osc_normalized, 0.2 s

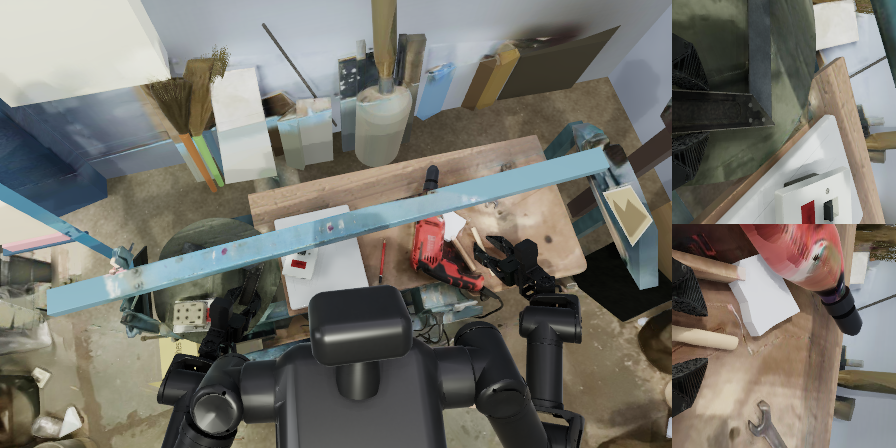R 351 -413 20, 74 31 -59, 39 -92 0, 38. L 266 265 11, 74 -27 -62, -34 -94 0, 36. Camera 5 30 1287, 33 -2 -95, -8 -100 -1

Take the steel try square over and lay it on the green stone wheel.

[0.016, 0.008, -0.035, 0.000, 0.000, 0.000, 0.21, 0.003, 0.000, 0.001, 0.002, -0.006, 0.000, -0.14]
